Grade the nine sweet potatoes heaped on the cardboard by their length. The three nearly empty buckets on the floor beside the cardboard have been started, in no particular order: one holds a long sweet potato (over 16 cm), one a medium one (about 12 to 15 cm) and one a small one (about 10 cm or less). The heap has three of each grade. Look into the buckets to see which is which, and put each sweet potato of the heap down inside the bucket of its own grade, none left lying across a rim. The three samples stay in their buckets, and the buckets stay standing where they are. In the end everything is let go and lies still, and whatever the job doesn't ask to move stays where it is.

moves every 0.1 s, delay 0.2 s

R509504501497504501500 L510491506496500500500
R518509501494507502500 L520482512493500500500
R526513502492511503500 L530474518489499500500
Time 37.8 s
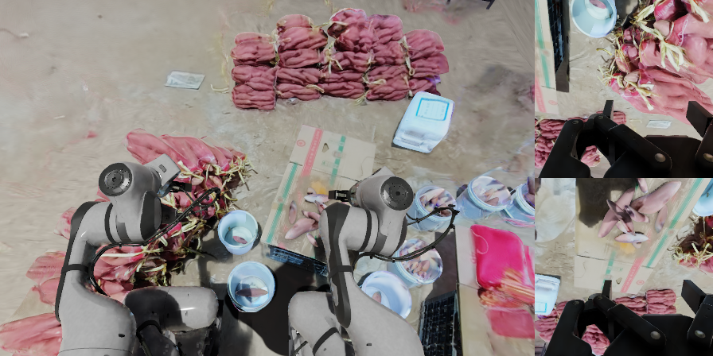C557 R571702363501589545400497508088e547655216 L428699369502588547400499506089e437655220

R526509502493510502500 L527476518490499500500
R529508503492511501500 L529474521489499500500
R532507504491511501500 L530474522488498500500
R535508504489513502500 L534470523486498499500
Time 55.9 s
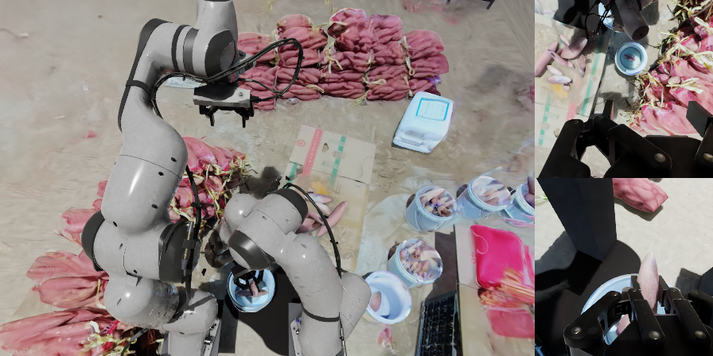C557 R495817309532570436409503458026e504660319 L476658397499600491400500505089e444630298

R498556500499499503490
R498557500499499504490
R497554500500499504490
R498546499500499504490
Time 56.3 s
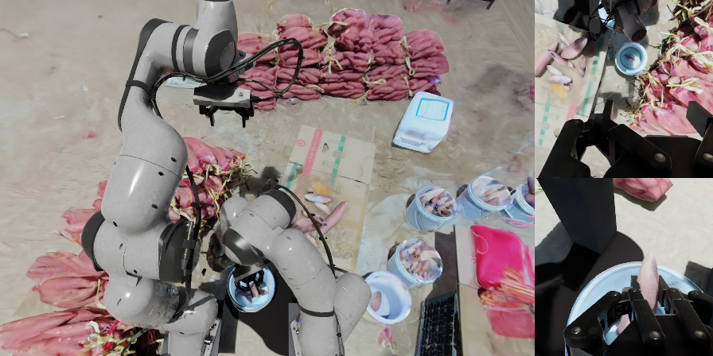C557 R495829309532570436409503458026e499669324 L476658397499600491400500505089e444630298

R498537499499499504490
R497530499499499504490
R497526500500499504490
R497524500500499504490
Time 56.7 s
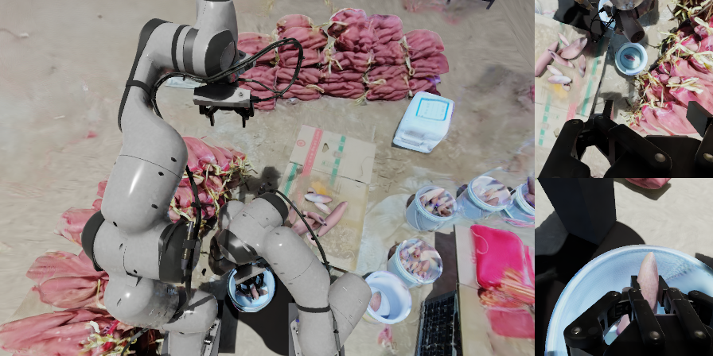C557 R495841309533569436410504458026e495680328 L475658397499600491400500505089e444630298

R498523499500499504490
R498522498500499504490
R499523498500499504490
R499519498500499504490
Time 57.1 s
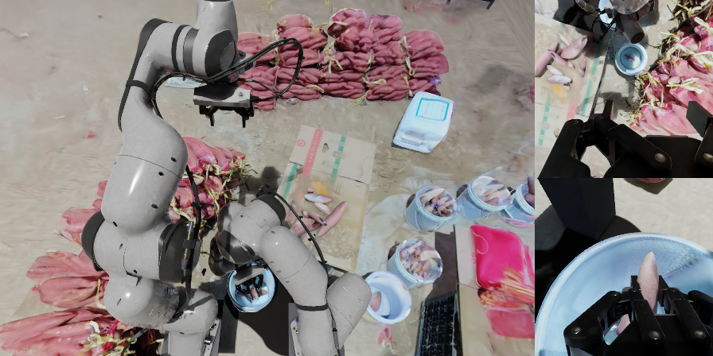C557 R495846310533569436410504458026e494685329 L475658397499600491400500505089e444630298

R499516498500499504490
R498514498500499505522
R498511498500499505522
R498509498500499505522
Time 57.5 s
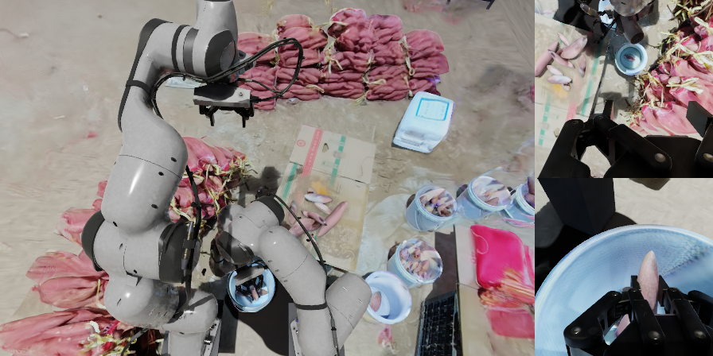C557 R495849310533569436409504458026e494689330 L475659397499600491400500505089e444630298

R499508498500499504514
R500507498500499504500
R500506497500499503500
R501504498
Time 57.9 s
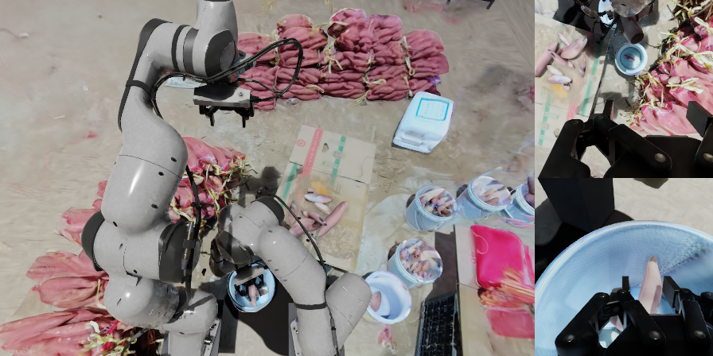C557 R494850310532570436410502457048e494690330 L475659397499600491400500505089e444630298

R501502498
hold
hold
R501498500
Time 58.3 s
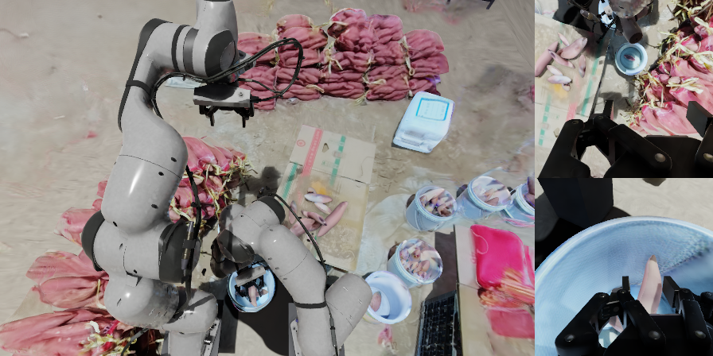C557 R494852309531570436410500457048e494691331 L475659397499600491400500505089e444630298

R501498500
R501494500
R501490500
R501477500
R501465500
R501443501508500503525
R501424501515500507525
R502410499521500510523
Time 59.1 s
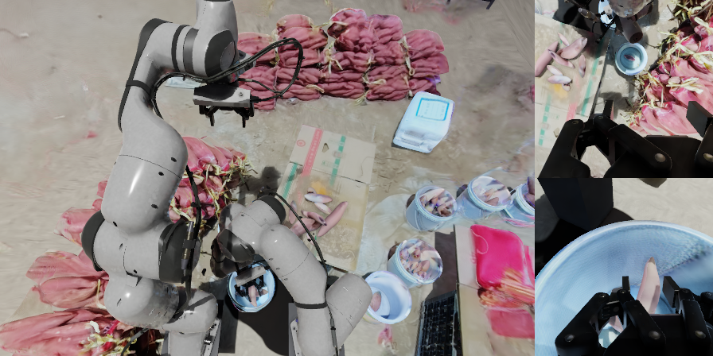C557 R494849309530571437410500457049e495686330 L475659397499600491400500505089e444630298

R505424496517500507513
R508420494518500507500
R507420495520500508500
R506415496524501509500
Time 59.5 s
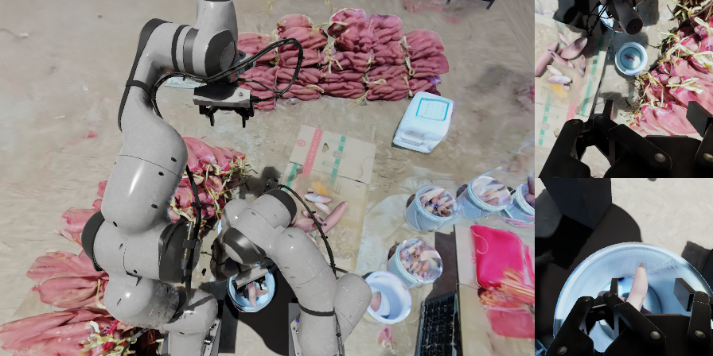C557 R492831311523582448410498457074e502665322 L475659397499600491400500505089e444630298

R505408495526501510500
R504427493519501508500
R505425492520501509500
R506423495518501508500
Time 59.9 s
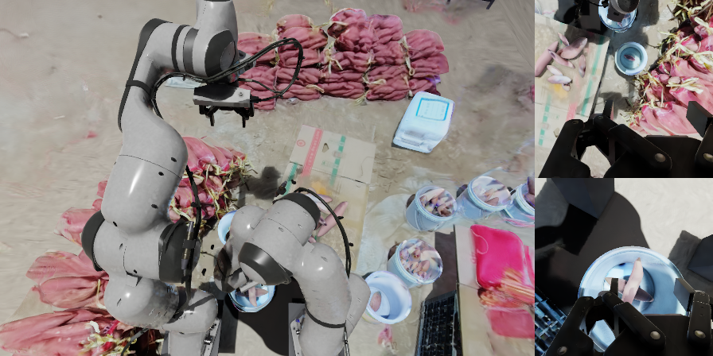C557 R493812312516593467410499456074e514644306 L475659397499600491400500505089e444630298

R506417498517501507500
R505409497512501506500
R506429495507502504500
R506428495504502502500
